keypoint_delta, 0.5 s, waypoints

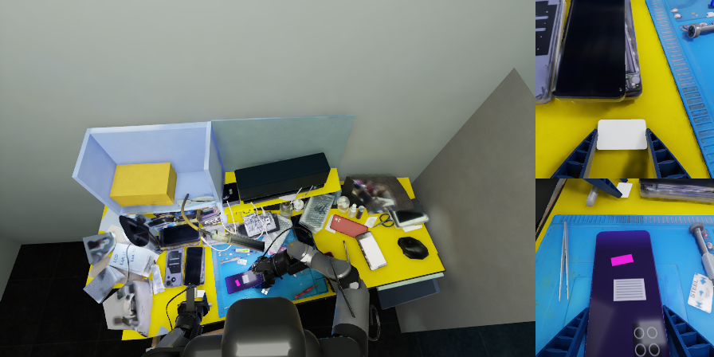R -73 1333 254, -73 64 -22, -27 2 96, 73. L -303 1334 183, -2 70 71, 100 0 3, 46. Camera 1348, 0 87 49, 100 1 0

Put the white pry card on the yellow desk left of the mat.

R500500503501501490497500518 L501503497520501500484503500
